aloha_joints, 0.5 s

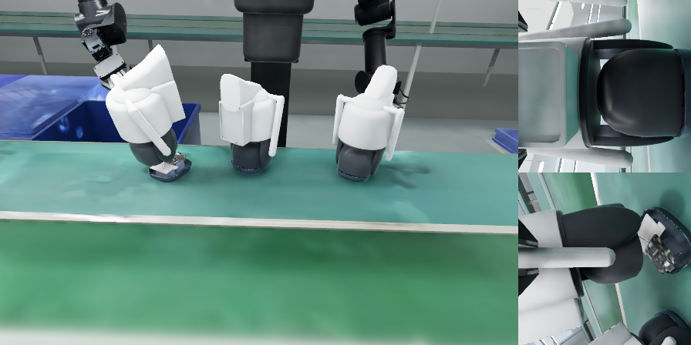R joints -14 -107 92 -119 92 42 -27, 246 -376 224, 68 59 -43, -41 80 45, 20. L joints 59 23 8 -97 -149 49 38, 180 292 171, 86 -51 -1, 51 86 -3, 101. Camera 1089 -19 512, -85 -1 -52, -2 100 2
[1.023, 0.406, 0.135, -1.689, -2.603, 0.859, 0.668, 0.94, -0.237, -1.868, 1.607, -2.082, 1.607, 0.736, -0.474, 0.19]

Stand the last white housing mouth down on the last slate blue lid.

[1.023, 0.406, 0.135, -1.689, -2.603, 0.859, 0.667, 0.94, -0.213, -1.698, 1.705, -1.916, 1.672, 0.953, -0.547, 0.00]
